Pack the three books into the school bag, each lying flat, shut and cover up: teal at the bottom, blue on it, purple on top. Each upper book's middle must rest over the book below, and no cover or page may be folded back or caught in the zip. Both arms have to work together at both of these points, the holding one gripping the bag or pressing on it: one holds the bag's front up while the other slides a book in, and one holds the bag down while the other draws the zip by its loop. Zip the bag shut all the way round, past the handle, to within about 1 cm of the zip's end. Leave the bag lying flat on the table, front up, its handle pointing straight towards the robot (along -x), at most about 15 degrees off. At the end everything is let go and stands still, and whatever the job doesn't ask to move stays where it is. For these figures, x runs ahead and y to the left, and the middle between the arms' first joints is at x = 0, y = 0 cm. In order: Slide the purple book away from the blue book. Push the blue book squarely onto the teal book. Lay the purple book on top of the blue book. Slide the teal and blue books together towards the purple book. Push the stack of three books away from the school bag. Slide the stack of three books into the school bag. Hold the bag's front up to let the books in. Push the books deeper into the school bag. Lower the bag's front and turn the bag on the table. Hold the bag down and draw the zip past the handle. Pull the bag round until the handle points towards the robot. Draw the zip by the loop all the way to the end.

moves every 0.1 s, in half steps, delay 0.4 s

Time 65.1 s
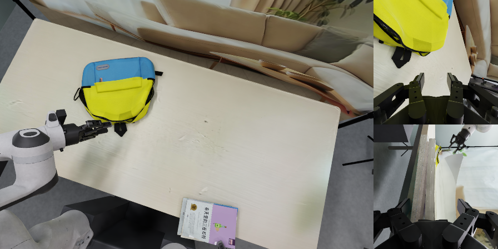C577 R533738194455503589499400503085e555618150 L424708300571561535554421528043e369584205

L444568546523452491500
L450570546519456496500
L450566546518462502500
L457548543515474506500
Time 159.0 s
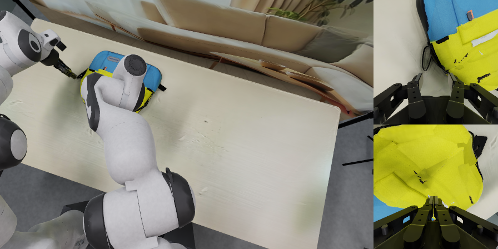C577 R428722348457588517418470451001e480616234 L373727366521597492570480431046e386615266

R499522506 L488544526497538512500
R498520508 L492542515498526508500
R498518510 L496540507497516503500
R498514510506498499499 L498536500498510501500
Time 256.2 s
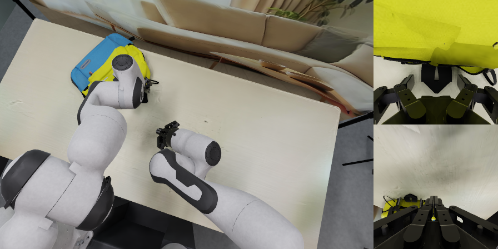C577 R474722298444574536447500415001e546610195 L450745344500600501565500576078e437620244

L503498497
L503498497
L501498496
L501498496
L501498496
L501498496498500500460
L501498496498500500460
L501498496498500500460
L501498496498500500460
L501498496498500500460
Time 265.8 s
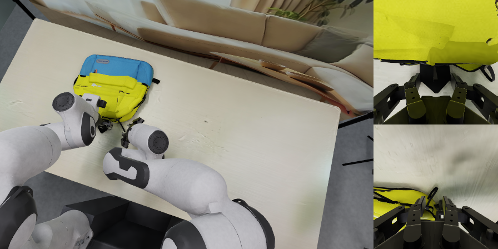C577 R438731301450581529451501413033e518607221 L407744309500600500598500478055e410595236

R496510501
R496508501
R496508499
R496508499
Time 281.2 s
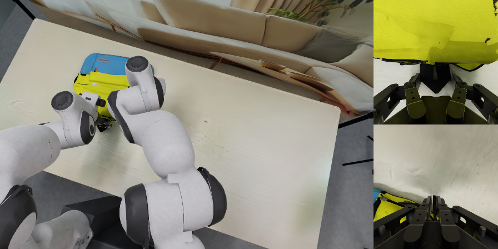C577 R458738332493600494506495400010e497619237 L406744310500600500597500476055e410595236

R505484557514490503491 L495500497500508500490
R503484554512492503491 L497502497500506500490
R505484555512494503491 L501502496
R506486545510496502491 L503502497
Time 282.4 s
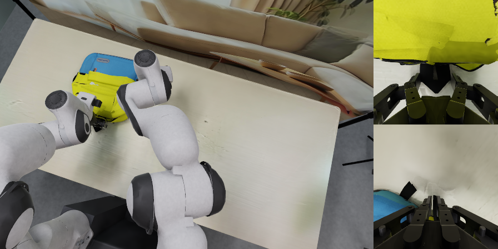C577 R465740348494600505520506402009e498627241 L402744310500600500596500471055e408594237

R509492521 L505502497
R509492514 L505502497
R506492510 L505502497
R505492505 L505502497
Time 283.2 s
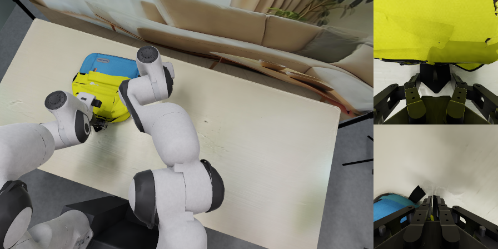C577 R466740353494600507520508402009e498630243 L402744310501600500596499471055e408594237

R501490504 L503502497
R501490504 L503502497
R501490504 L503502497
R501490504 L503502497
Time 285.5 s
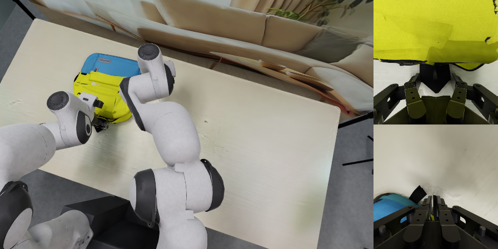C577 R467740353494600504521505402009e498631243 L403744310500600500595500469055e408594237

R500482525508502502491 L494500499
R500482525508502502491 L494500499
R500482525508502502491 L494500499
R500484525508502502520 L494500499500500502526
R500484525508502502520 L494500499500500502526
R500484525508502502520 L494500499500500502526
R499486520505502503511 L496496507500498500520
R491492510 L503490523504496499511
R483498504 L510488529505496497500
R480500499 L511488529505498497500
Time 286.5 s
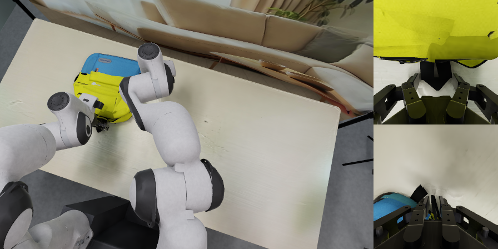C577 R468739354495600505521506402023e498631243 L403745308499600499595500468066e408594237

R478500497 L512488528505498497500
R478500497 L512488528505498497500
R480498499 L512488528505498497500
R480498499 L512488528505498497500
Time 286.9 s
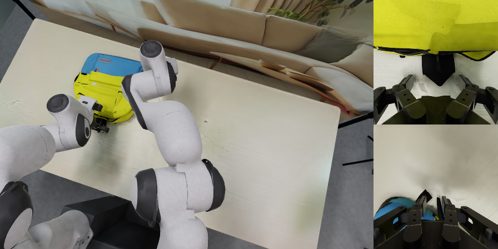C577 R470738356495600507520508402030e499631243 L401746306499600498595500468081e408594237

R480498499 L512488528505498497500
R478498499 L512488528
R478498497 L509490523
R478498497 L505494514
R490492498 L502498507
R503486497 L501498504
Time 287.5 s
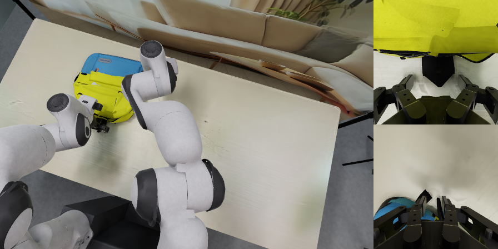C577 R470738356495600507520508402030e499632243 L402745308499600498595500468081e408594237

R510478492501502506500 L501476496
R515470487500504508500 L498452489
R502462474499510520500 L496428481
R487456460498514533500 L497414470
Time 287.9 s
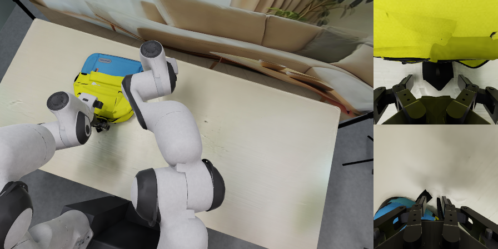C577 R470738356495600507520508402030e499632243 L402745309499600500595501468081e408594236

R473454448499518541500 L489408458499496494500
R469454441498518543500 L479406450498496491500
R470462444498516533500 L483424451498496489500
R469464441499514531500 L481426452499496487500
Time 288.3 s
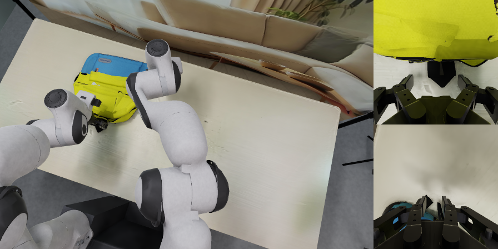C577 R473736357491599507517509402030e502631243 L400739311497600500594503467081e405592233

R464466442499514531500 L480430454499496487500
R464468444499514529500 L477432458500496490500
R473474450499510522500 L484446465500496490500
R476476453500510518500 L487452470502498492500
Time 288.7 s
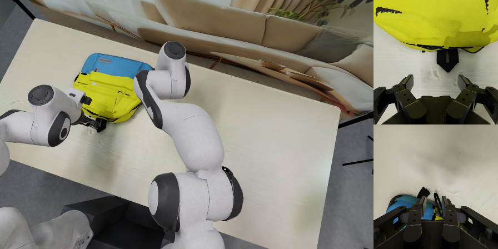C577 R472731353474596508506510401030e509627239 L395727308495600500595504468081e390586223

R478478456500508516500 L490458471501498494500
R475480457500508516500 L492464473
R477480460499508514500 L493466476
R480482462499506512500 L494472480
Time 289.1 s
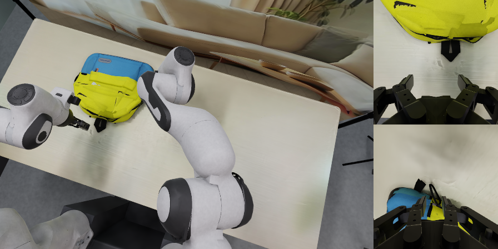C577 R470728350463592510499510400030e514624236 L390719304498600499595502469081e374584214

R480484464500506510500 L496474481
R482484465500506510500 L496478483
R482486465500506508500 L496478483
R482486465500504508500 L496478483
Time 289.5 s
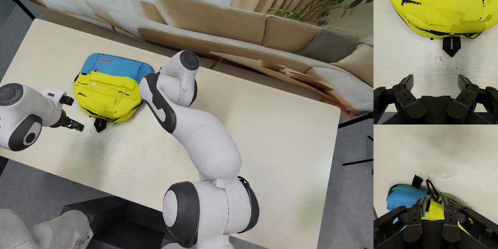C577 R469727348457590511495509401030e517623234 L388714302499600499595501469081e367584208

R483486467498504508500 L498482483
R483488469499502506500 L501486486
R485490470 L503490486
R484490472 L505494487
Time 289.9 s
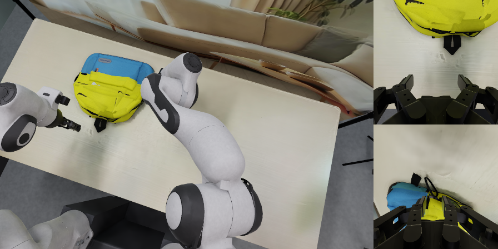C577 R468726347454588512492509401030e518622233 L386711301499600499595500469081e364585205

R484490472 L505496489
R484490472 L503496488
R484492472 L503496488
R484492472 L503496488
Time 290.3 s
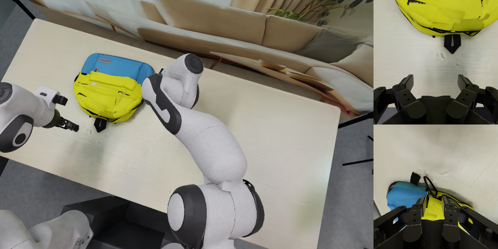C577 R468725346453587512492509401030e519622233 L386710301500600499595500469081e362585203

R484492472 L503496488
R484490472 L503496488
R486490472 L504496491
R488494472 L504496493
R490498475 L503498497
R489500477
R487500476
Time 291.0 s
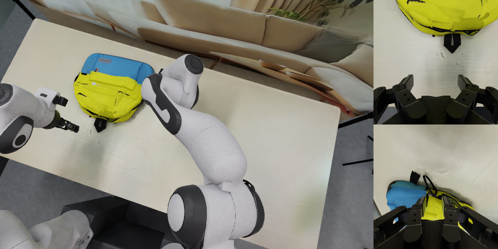C577 R468725346452587512491509401030e519622233 L386710300499600499595500469081e362585202

R487500476
R487500476
R489500479
R489500479
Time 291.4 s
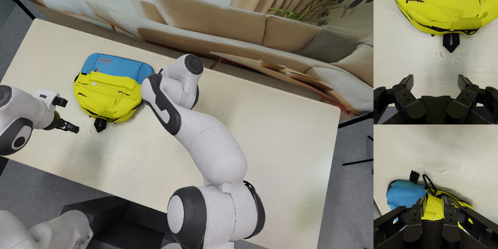C577 R468724345452587512491509401030e519621232 L386709299500600500595500470081e361585201

R491500479
R492500484
R494500484
R493500486
R493500486
R493500486
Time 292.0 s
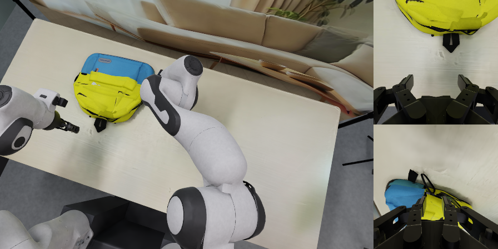C577 R467724345452587512491509401030e519620232 L386709299500600500595500470081e361585201

R493500486
R493500486
R495500488
R496498491
R499498496
hold
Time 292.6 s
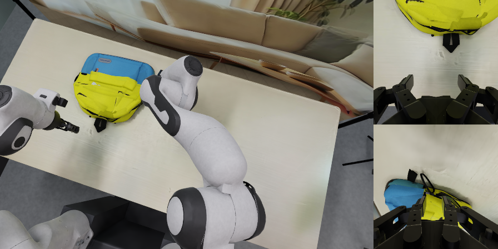C577 R467724344452587512491509401030e519620232 L386709299500600500595500470081e361585201

hold
hold
hold
hold
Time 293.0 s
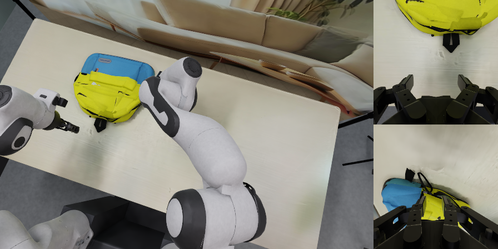C577 R466724343452587512491508401030e519619231 L386709299500600500595500470081e361585201

hold
hold
hold
hold
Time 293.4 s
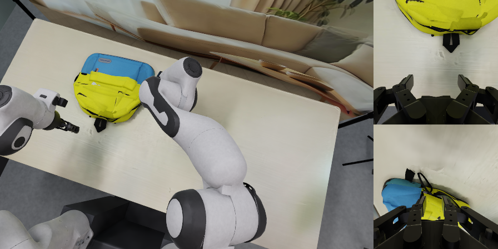C577 R466724343452587512491508401030e519619231 L386709299500600500595500470081e361585201

hold
hold
hold
hold
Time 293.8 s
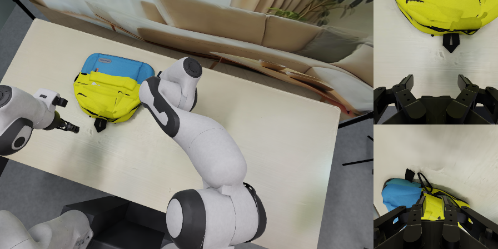C577 R466724343452587512491508401030e519619231 L386709299500600500595500470081e361585201

hold
hold
hold
hold
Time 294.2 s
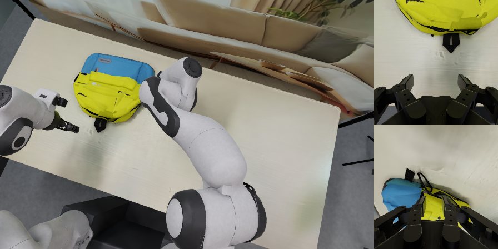C577 R466724343452587512491508401030e519619231 L386709299500600500595500470081e361585201

done
